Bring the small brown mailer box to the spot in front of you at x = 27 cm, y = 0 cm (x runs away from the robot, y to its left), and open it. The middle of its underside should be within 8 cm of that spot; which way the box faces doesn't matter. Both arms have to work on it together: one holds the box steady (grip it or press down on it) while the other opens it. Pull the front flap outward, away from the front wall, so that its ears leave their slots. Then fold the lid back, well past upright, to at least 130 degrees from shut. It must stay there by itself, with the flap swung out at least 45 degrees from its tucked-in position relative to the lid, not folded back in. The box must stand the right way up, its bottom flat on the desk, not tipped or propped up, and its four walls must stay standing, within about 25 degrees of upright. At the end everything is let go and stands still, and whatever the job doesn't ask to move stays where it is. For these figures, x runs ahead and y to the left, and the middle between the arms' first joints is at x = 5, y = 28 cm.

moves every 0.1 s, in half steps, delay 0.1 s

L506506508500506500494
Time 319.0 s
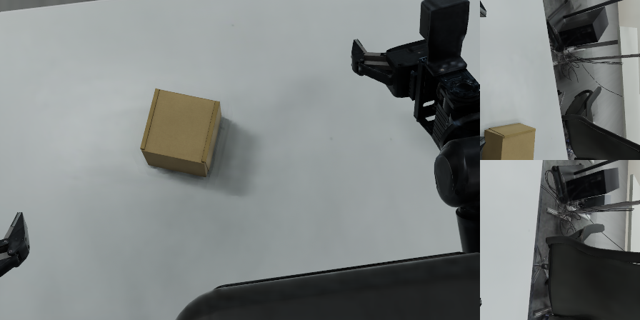C579 R556684337478557579596500526107e583653214 L425653268511556582599500487107e444625146

L509514519498510502494
L511516523498512502495e441490511
L513516523500514502500e439486511
L513520519498514504500
L513520521496512502500
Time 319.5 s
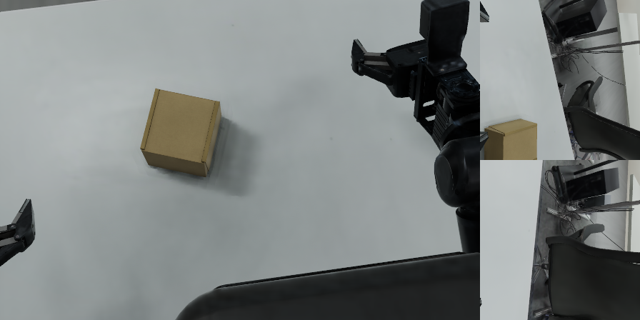C579 R556684337478557579596500526107e583653214 L428657273518558580597501477101e435624149

L509510517498508500500
L509510517500510502494e467496514
L511516519500512502494e461494516
L513518521498514502500
L513518521498514502500
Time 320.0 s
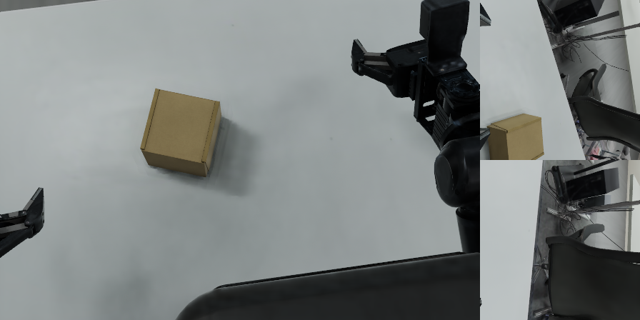C579 R556684337478557579596500526107e583653214 L430661277524559577595502468095e426624153

L513516523500514502500
L513516521498512502500
L513514521498514502494
L513516521500514502494
L511518523500514504500
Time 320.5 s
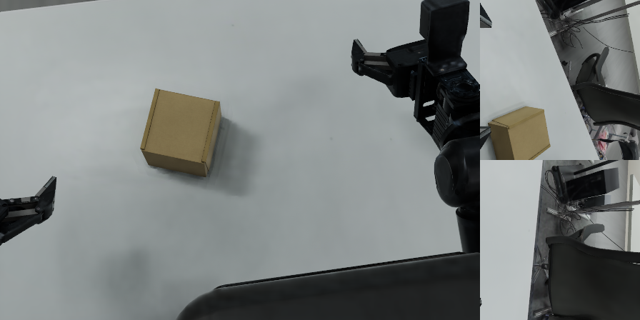C579 R556684337478557579596500526107e583653214 L433664282531560573591504458092e419624159

L513518521498516504500
L513516523498516502500
L509512517498510502500
L509512517500510502494
L511516519500514502494
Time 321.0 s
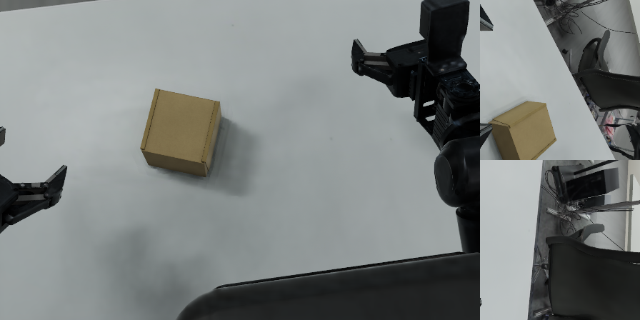C579 R556684337478557579596500526107e583653214 L436669287538562568585505447088e411624168

L511518521498516504500
L513518521498516504500
L513516521498516502500
L511518521498516502494
L511518523500516504494
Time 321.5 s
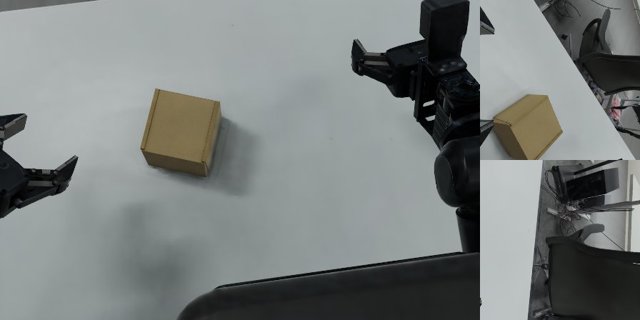C579 R556684337478557579596500526107e583653214 L439674292546564561577506436083e406624176

L513518521498518504500
L513518519498518504500
L509514519500514504500
L511516517498514502494
L511516519498518502494
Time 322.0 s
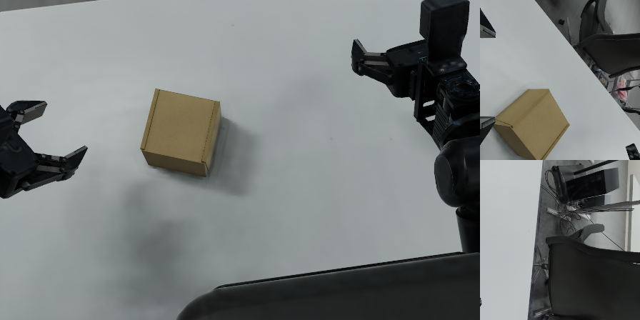C579 R556684337478557579596500526107e583653214 L442678296553567553567506426077e401623185

L511518521498518504500
L511518521498518504500
L507510514500512502500
L505512514500512504494
L511518515498518504494
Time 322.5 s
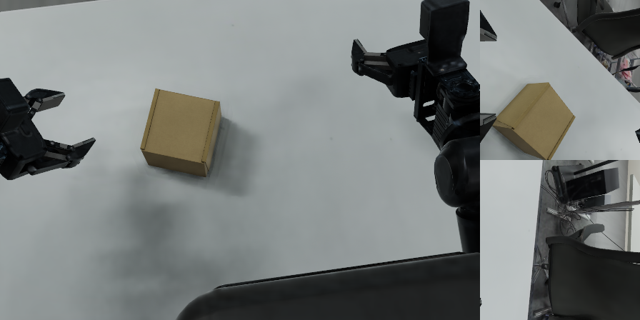C579 R556684337478557579596500526107e583653214 L444682299557569545557507418073e399624194

L513520519498520504500
L511516519500518504500
L513516519500520504500
L513520519498522504500
L513520519498522504500
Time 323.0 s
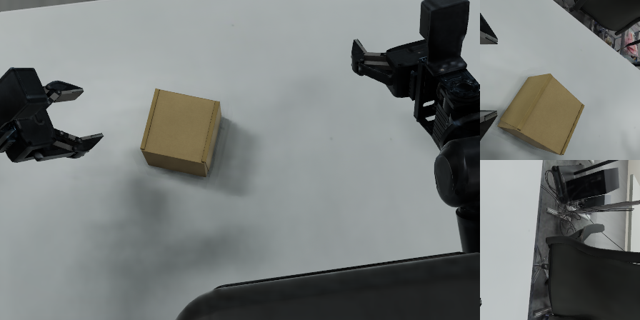C579 R556684337478557579596500526107e583653214 L446687303562572533540507409068e400626203

L511514517498516502500
L511514515498516502500
L513518515498522504500
L513520515498524504500
L509512513500514502500
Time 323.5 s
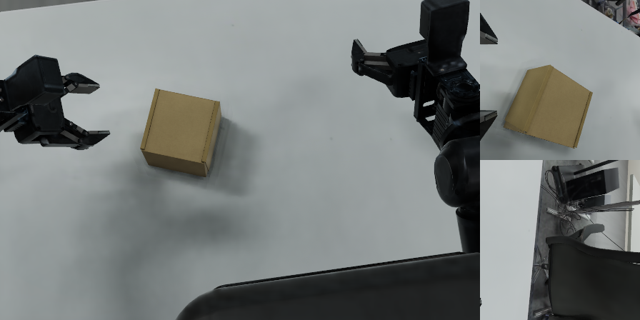C579 R556684337478557579596500526107e583653214 L450693306564575517520505402068e403629214

L507512512500514502500
L510516509498520504500
L511516511498520504500
L509512511498516502500
L508512508498514502500
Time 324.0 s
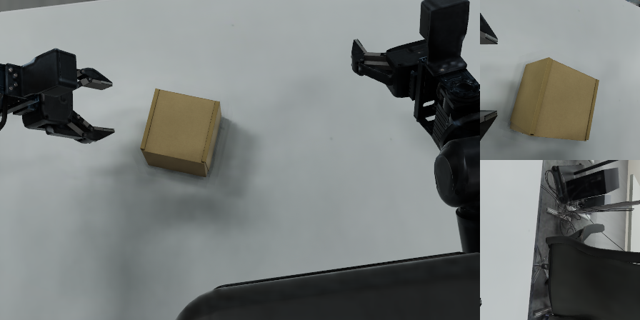C579 R556684337478557579596500526107e583653214 L451696307564576507507504400068e407631221

L508512506500516502500
L508512504500516502500
L508512504498514504500
L508510504498512504500
L506504506500508502500
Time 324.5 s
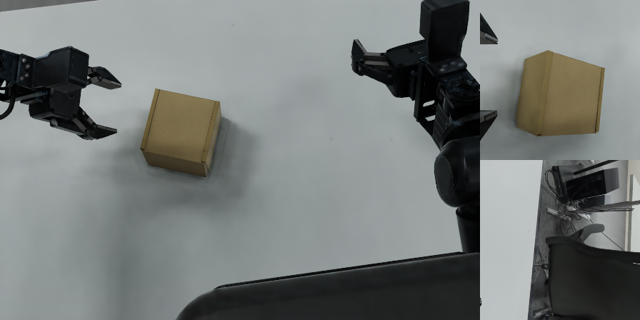C579 R556684337478557579596500526107e583653214 L453699308562578498494502400068e410632228

L504506504500506500500
L504508500500508500500
L506510500498508502500
L506508502498506502500
L508506502500506500500
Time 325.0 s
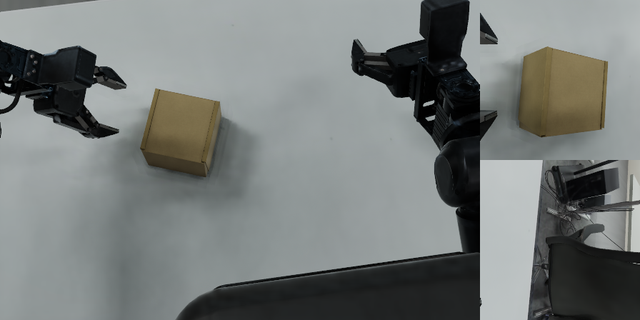C579 R556684337478557579596500526107e583653214 L453701309561579493488501401068e412632232

L506508500500508500500
L504508500500508502500
L504508502500506502500
L506508500498506502500
L506508500498506502500
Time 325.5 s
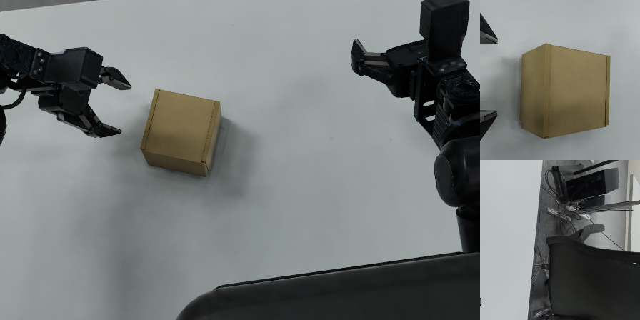C579 R556684337478557579596500526107e583653214 L454703309560579489482500402068e415632235

L504504502
hold
hold
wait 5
R503500490 L510500493
R505498480 L521500485
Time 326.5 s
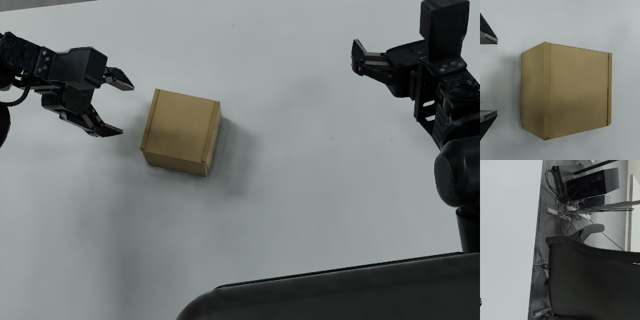C579 R556684337478557579596500526107e583653213 L455704309559579488480500402068e416632236

R505498474 L523502479
R505500478e539490482 L515502483
R505500476502502500500e547488481 L511502487
R511500473 L511502491
R506502466 L515502491
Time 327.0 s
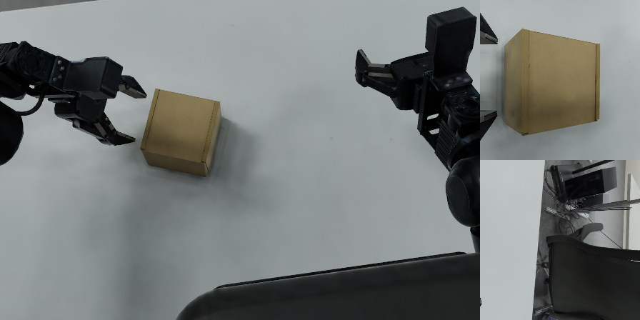C579 R558683332479556580597500525107e589651209 L460704305559579488479500402068e415634232

R508500468 L514500493
R508500468502500500500e534484472 L514500493
R507500474e539484478 L510502493
R507504476 L516502493
R505500478 L524502493500500500500
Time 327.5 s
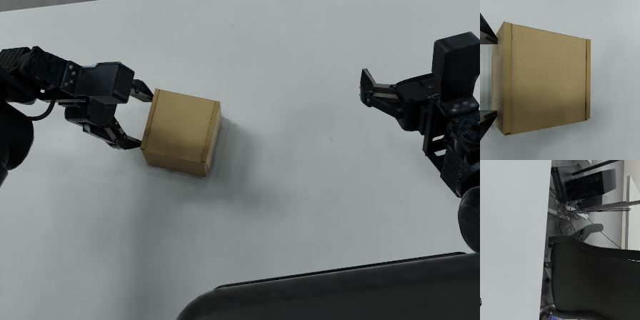C579 R559683325479555581597500526107e594648202 L464704304559580488480500402068e415635231

R505500476502502500500 L530500492
R507500476 L533502490
R505502474e529484482 L530502492
R505500476e533482484 L530502492500502498500
R507502476 L530502492
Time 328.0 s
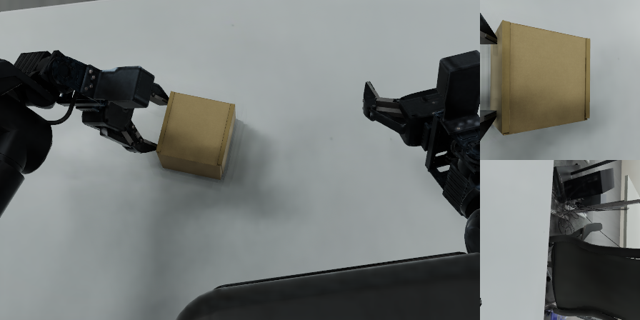C579 R560683320479554582597500524107e597646196 L471704303559580488479501402068e417636230

R503502482 L522502493
R505500482 L524502493
R505498480502502500500 L526502491
R505500476 L533500490
R505502474e521482479 L531502490
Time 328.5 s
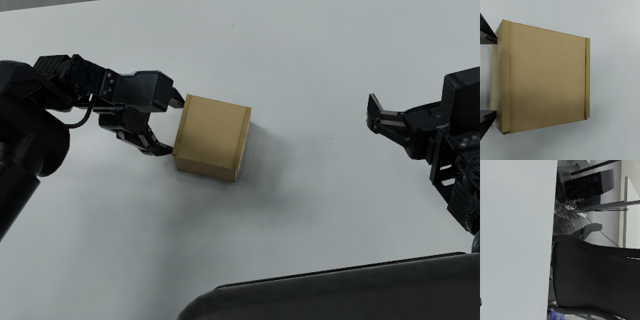C579 R561682315479553582597500524107e600643192 L477704301560579488479501402068e418638230

R505502476e523480481 L530502492498500498500
R505502476502500498500 L530502492
R503502474 L532500492
R503504480 L525500491
R505502482 L523502491500500498500
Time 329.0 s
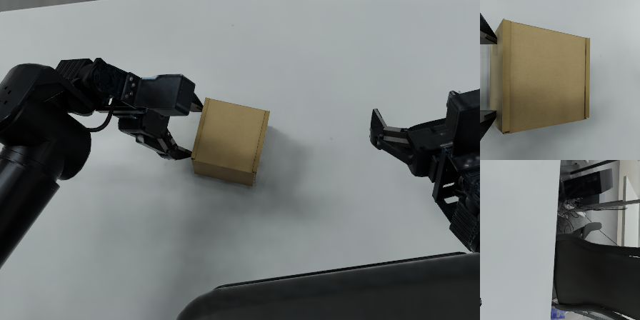C579 R562683309480553583597500524107e603639186 L485704299560579487478500402068e421640229

R505498480 L525502491500500496500
R505500476502500500500 L533502490
R505502476 L532502492
R505504474 L532502492498500498500
R505502474 L530502492
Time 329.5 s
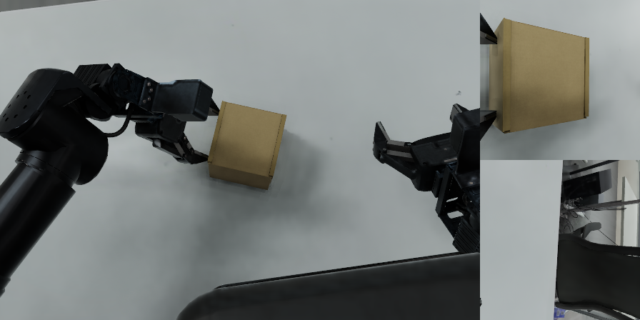C579 R563682305480552583597500523107e604636182 L491704298562578487478501402068e423641229

R505502476502500500500 L531502490498500496500
R503502482 L523500491
R503506480 L523500491
R503502478e511482485 L526500491498500496500
R505502476500502500500 L533502490
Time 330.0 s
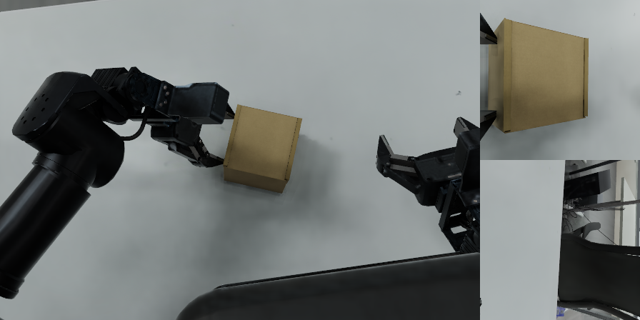C579 R564683300480551584597499523107e605632177 L497704297563576486478500402068e426642229

R505502476 L530502492498498496500
R503504474502502500500 L530502492498498496500
R503504474 L531502490498500496500
R504508472 L531502490498500496500
R503506480 L520502493
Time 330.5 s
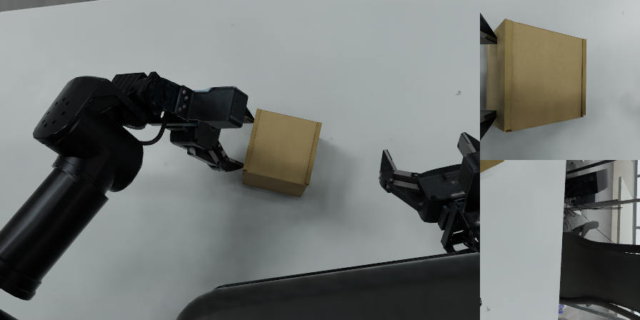C579 R565683295481549585598499522107e606628173 L505704295566574485478500402068e430644229

R503504482 L520502493498498496500
R503504480502500502500 L525502491498496494500
R505506476 L531504490498496494500
R507510474500502500500 L531502490498498494500
R505506474 L531500490498498494500
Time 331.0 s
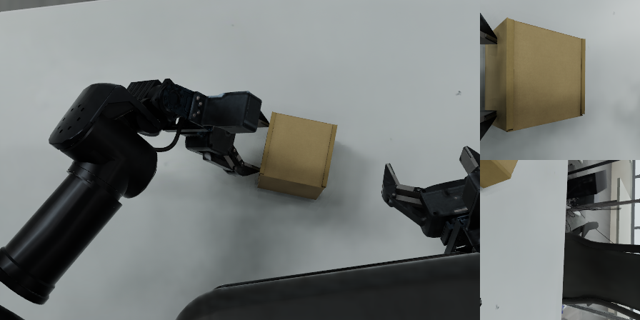C579 R566683290481548586598500522107e606624169 L511704294569571486480501402068e433646228

R503508474e509480488 L529502490498498494500
R505508474500502500500e511480491 L531502488498498494500
R503506480 L523502491498498494500
R503508480 L523502491496498494500
R503508480502500500500 L525502491496496494500
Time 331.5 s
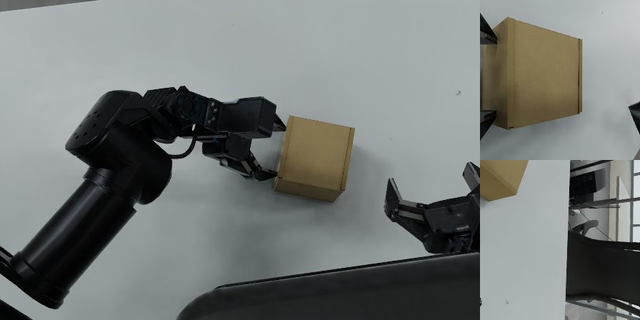C579 R567684285482547586598500520107e607620166 L518704292572568486481501402068e436647227

R503512476 L529502490498494492500
R503512474500502500500 L529502490498494492500
R503510476 L529500490497496490500
R503512474502502500500 L530500492497496490500
R503510474 L528502492498494492500
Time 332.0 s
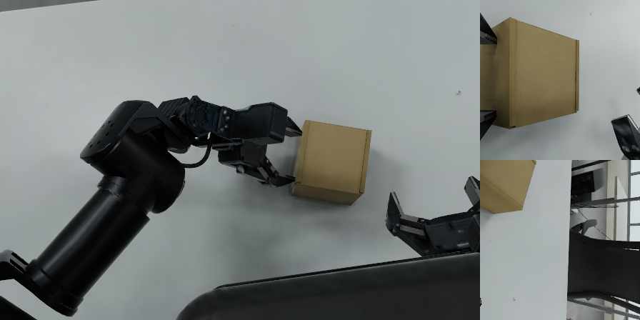C579 R568685280483545588598499520107e606617164 L525704290577562488484501401068e439649225

R503510480e508490498 L520500493498496494500
R503512482500502502500e508494500 L521500491498496494500e498500500
R503516480 L524500493498494492500e498500498
R503520476502502500500 L525504489498494492500
R503518478 L526502491499492490500
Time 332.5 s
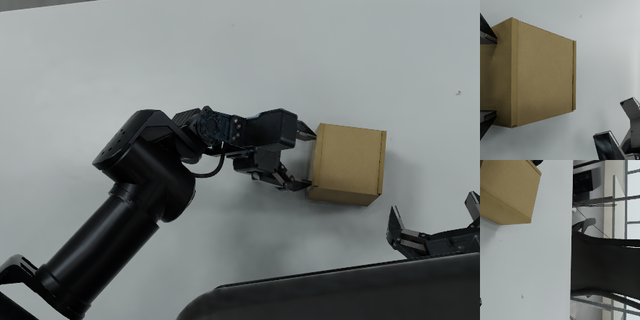C579 R569688275484543589598499518107e606615162 L532704288582556492489501401068e441650224

R503520476502502500500 L531502490497494488500
R503518476 L528502492497494490500
R503514482 L518502495498494494500
R501518486502502502500e506504506 L518500493498494492500e496500500
R501524488e503512510 L522500493499492490500e496500500
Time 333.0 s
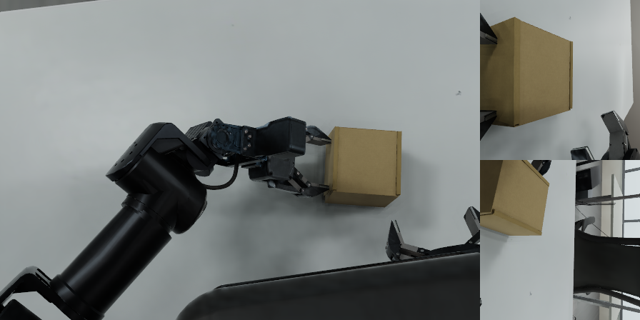C579 R570692271485540590599499516107e604615162 L539704287587549496495500400068e445651222

R501532486502500500500 L523506491501494490500
R501526490504502500500 L526504491499492488500
R501528488 L529504490497492490500
R500522492502502500500 L520502493498494492500
R500522496504502500500 L518500497501494490500e500500502
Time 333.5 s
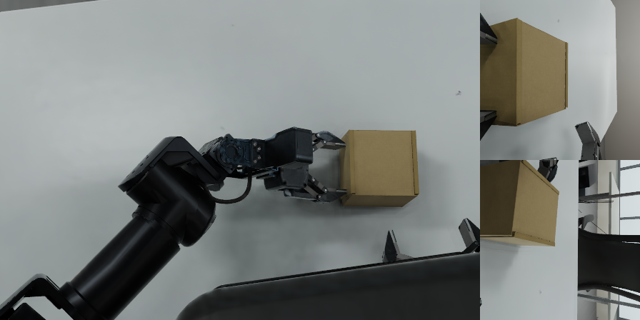C579 R570698268486539591599499515107e603618163 L544704285591542500500501400068e446652220

R498526500e503524520 L520502497499492490500e500500504
R498530502502502500500e507526524 L522504493498492492500
R498530504504500500500 L524502495501492490500
R498530502 L526502491499492488500
R498524502502502502500 L518504493499494490500
